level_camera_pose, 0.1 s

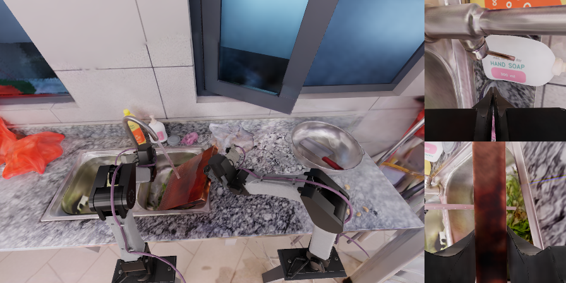R -24 690 444, -32 52 79, 74 66 -14, 29. L -333 723 591, -47 37 80, 1 -91 42, 0. Camera 802, -1 75 67, 100 1 0
R494673361468552579574566486029 L417681398453537580501409542000

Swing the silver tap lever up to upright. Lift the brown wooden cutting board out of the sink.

R499675360475551582568569478000 L417681398453537580500409542000
